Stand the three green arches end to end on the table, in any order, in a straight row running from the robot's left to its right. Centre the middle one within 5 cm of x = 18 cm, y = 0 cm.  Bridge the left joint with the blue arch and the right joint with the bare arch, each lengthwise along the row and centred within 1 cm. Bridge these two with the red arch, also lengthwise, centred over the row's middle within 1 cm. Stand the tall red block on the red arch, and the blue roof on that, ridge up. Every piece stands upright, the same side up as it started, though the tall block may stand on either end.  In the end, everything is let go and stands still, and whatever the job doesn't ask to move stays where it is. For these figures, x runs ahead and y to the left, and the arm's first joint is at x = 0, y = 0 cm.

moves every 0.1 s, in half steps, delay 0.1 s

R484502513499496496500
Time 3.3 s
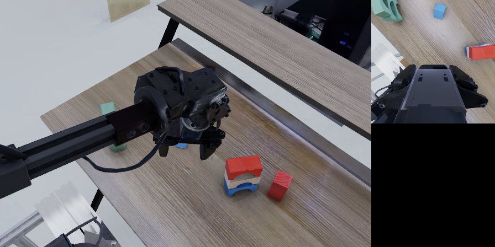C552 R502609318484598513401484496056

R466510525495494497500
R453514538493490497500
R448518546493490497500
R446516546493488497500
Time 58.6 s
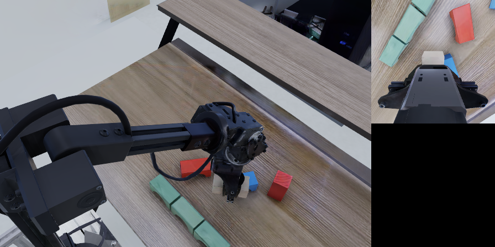C552 R522633315500600498482498402030

R470506474502538500490
R472508473502538500490
R472508471502538500490
R472508473502538500490
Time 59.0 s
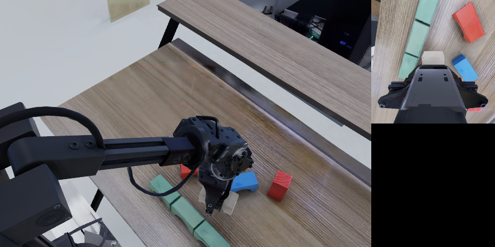C552 R516633309499600498456498410030

R474514475500534502490
R477516478498528502490
R480516482498524502490
R486512491500514502490
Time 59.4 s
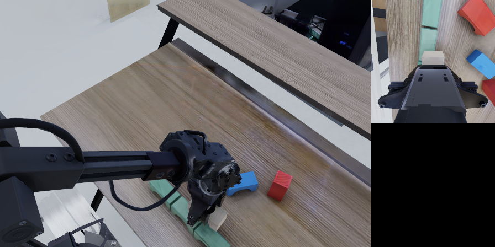C552 R512635304498600497438496422030

R490514492500512502490
R490516492500512500490
R488516492500512500490
R489516494500512502490
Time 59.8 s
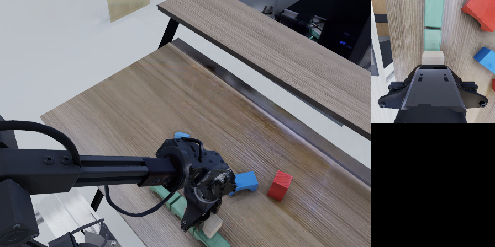C552 R510637302497600496432495427030

R491512496500510500490
R497512496504506497490
R500512500505504495490
R500508500503504495490
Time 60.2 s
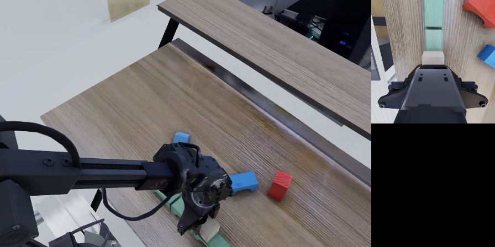C552 R510639301498600497429496430030

R498506500
R496506501
R496506501
R496504501
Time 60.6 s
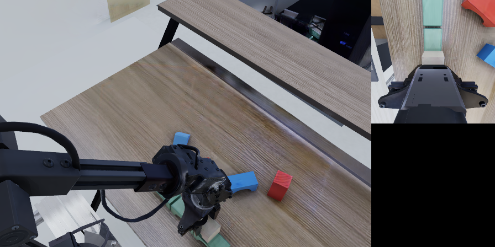C552 R510639301499600498428498430030

R496504501
R498504500
hold
hold
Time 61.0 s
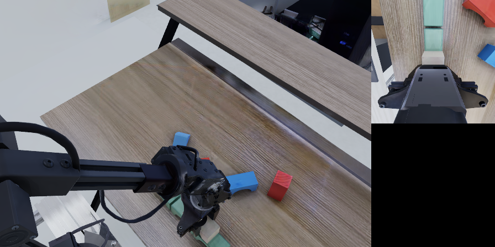C552 R510640301499600498428498430030

hold
R498500500500500500528
R500500500500500500528
R500500500500500500522
hold
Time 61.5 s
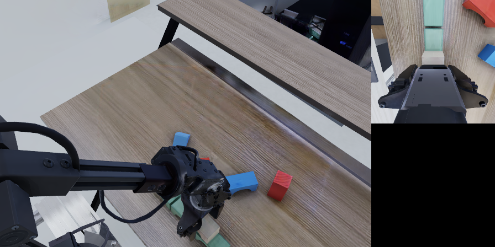C552 R509640301499600498428498430054

hold
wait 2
R500482500
R500464502
R511456514500484502500
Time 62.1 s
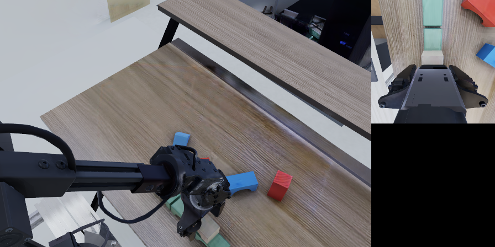C552 R509638301500600498428499430055

R520456528498466502500
R525466534500460500500
R525476534500460500500
R525482534498460502500
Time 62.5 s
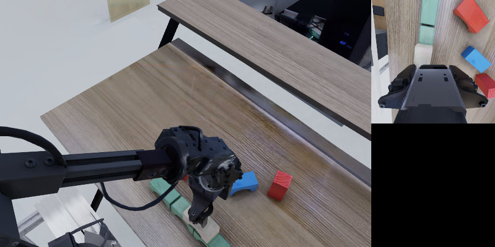C552 R514630305502600499442501418055

R525488534498460502500
R525488532498460502500
R525488534498460502500
R525490534500460502500
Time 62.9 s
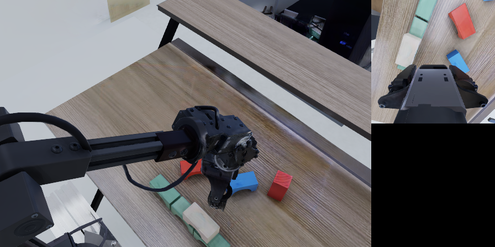C552 R520627311503600500467501406055

R525490534498458502500
R525496534498460502500
R525502534498460502500
R523516532498460502500
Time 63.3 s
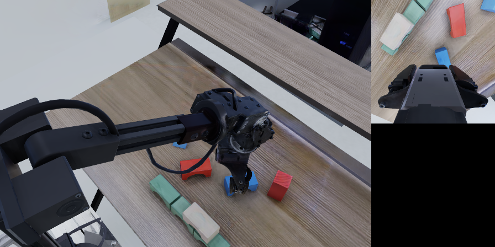C552 R525625318504600501495501400055

R523526532498462502500
R518536527498470502500
R510538518498480502500
R507530515498486500500
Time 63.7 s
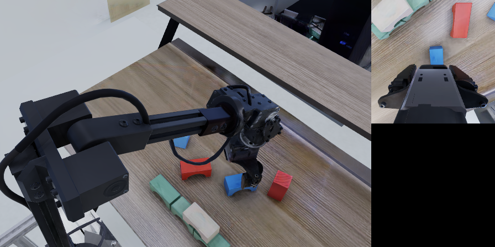C552 R528630322501600499518499402055

R504524509498492500500
R500522508500494500500
R499520506
R499520504498494502500
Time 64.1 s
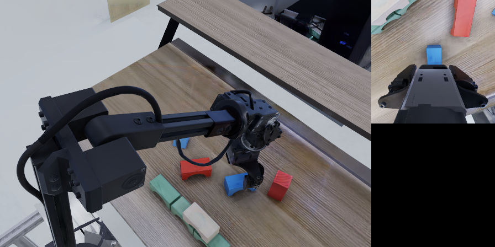C552 R530634323502600500521499402055

R496516503498494502500
R496516503
R496518501
R496520501
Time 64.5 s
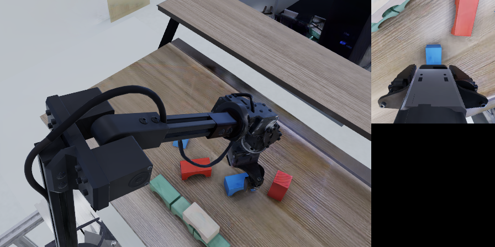C552 R530636324502600500522500402055

R495516503
R496510501
R496506503
R496506503
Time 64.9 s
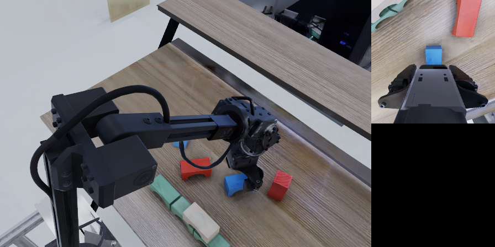C552 R530638324502600500522499402055

R496506503
R496506503
R498504502
R498502500
hold
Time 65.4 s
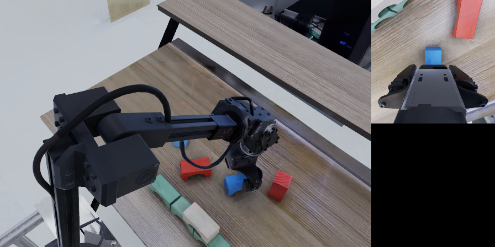C552 R530638324501600499523499403055

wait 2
R500516500
R500532500
R498538498
R497536496
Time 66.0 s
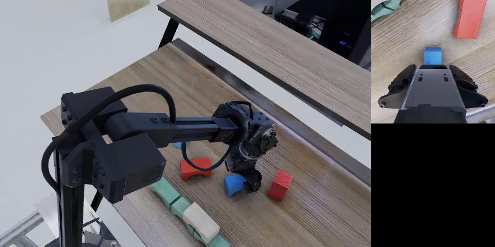C552 R530642324502600500524499403055

R498526498
R498520498
R498512498498500502460
R498504500498500502460
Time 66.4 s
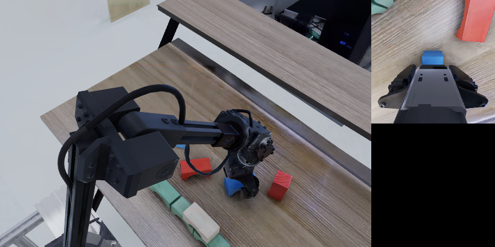C552 R530647324502600500524499403048

R500500500498500500460
R500500500500500500472
R500500500500500500472
R500498500500500500472
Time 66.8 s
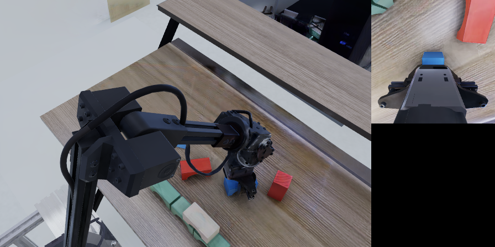C552 R530647324501600499524499403029

R502478502
R505458503502500498490
R505446503
R505438505
R505456505
R505478503
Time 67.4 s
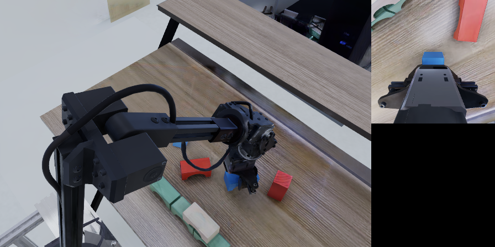C552 R529641324501600499524499403029

R504490501
R504492501
R504490501
R504490501
R502492502
